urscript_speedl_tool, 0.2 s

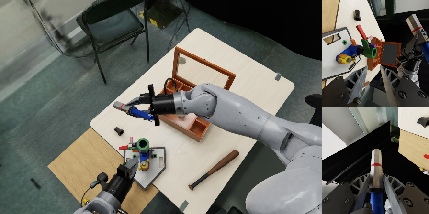R -106 649 340, -99 14 -8, 16 79 -59, 26. L -75 754 194, 44 38 81, 9 -92 38, 31. Camera 902, 0 88 47, 100 0 0

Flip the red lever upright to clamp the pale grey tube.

speedl(in_tool([0.041, 0.014, -0.076, -0.10, 0.47, 0.60]), a=5) # right
rq_move(255) # right
speedl(in_tool([0.000, 0.000, 0.000, 0.00, 0.00, 0.00]), a=5) # left
rq_move(152) # left
